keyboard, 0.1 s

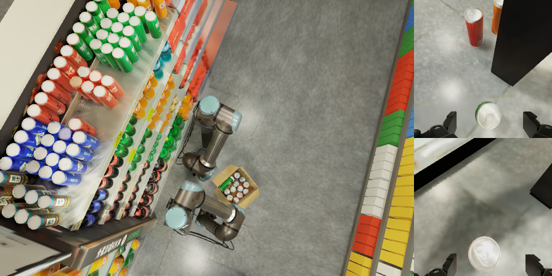R -78 2422 254, -16 94 31, 88 -1 47, 87. L 9 2374 -123, -35 93 -13, -36 0 93, 87. Camera 2610, 0 98 22, 100 0 0

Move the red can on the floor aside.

-
